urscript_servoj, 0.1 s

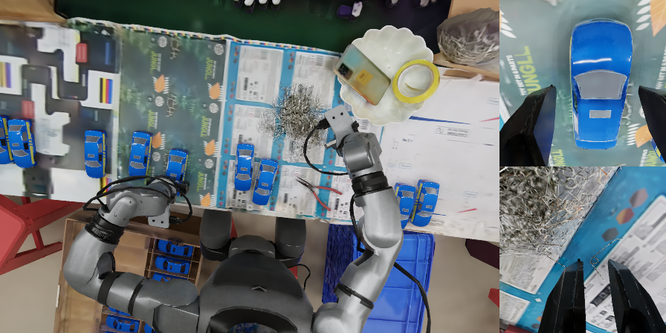R joints -79 -36 80 45 62 67 27, 316 -182 19, -1 1 -100, 56 -83 -1, 18. L joints -19 82 -24 -16 46 -65 -55, 160 225 41, -1 -1 -100, 7 100 -1, 61. Camera 363 53 804, -18 -2 -98, 12 -99 0
servoj([-1.3875, -0.6216, 1.3970, 0.7877, 1.0901, 1.1704, 0.4685]) # right
rq_move(199) # right
servoj([-0.3251, 1.4260, -0.4218, -0.2742, 0.8008, -1.1297, -0.9626]) # left
rq_move(59) # left

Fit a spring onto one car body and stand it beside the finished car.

servoj([-1.3802, -0.6085, 1.4074, 0.7981, 1.0810, 1.1647, 0.4717]) # right
rq_move(200) # right
servoj([-0.3139, 1.4058, -0.4258, -0.2574, 0.8418, -1.1357, -0.9465]) # left
rq_move(60) # left
